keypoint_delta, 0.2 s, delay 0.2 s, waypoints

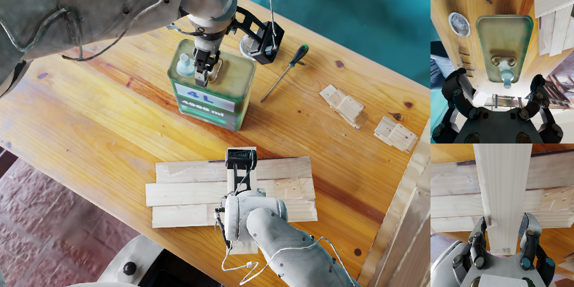R 68 828 80, -1 97 25, 100 1 -1, 74. L -5 610 345, 2 100 5, -34 5 -94, 120. Camera 878, 0 97 26, 100 0 0

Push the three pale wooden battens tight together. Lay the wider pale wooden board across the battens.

R484499517519500499476499506 L500501499498501496501501505
